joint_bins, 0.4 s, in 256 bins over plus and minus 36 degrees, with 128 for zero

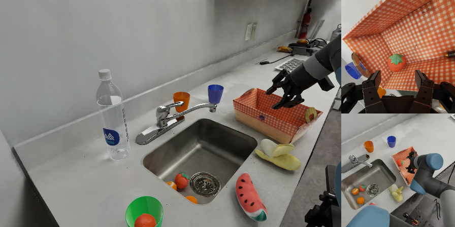R joints -244 -88 136 -156 -60 68, 421 -283 129, 57 -2 -82, -65 60 -46, 59. Camera 250 454 457, 59 -62 -51, -73 -68 -1

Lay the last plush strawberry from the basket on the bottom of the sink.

145 141 126 105 110 131 178
